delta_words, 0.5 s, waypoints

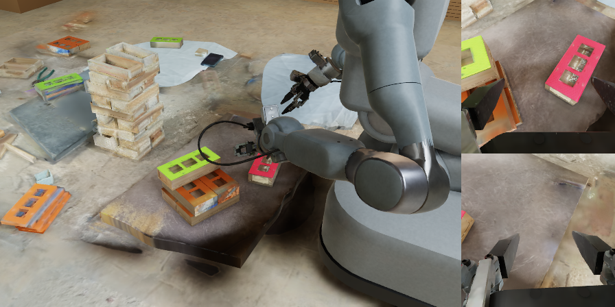R 195 772 1417, -67 74 9, 3 -10 100, 67. L 64 727 1060, -21 64 74, 97 1 26, 101. Camera 927, 0 57 82, 100 0 0

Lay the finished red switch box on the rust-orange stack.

R right 74 down 52 away 64 tipaway 1 cw 7 tipright 1 close 7 L right 29 down 32 away 60 tipnear 3 cw 18
